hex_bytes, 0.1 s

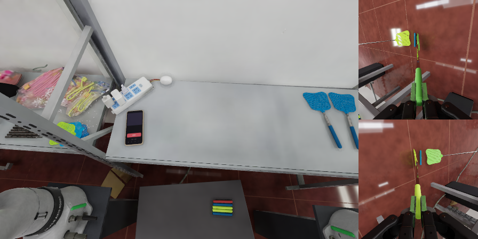R 242 979 -522, -63 78 5, -77 -63 12, 12. L -444 959 -469, 64 77 -2, -76 64 9, 12. Camera 659, -3 90 43, 100 3 0

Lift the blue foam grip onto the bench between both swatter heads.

8037FB819800800800FFF7FE80281C800800800FFE
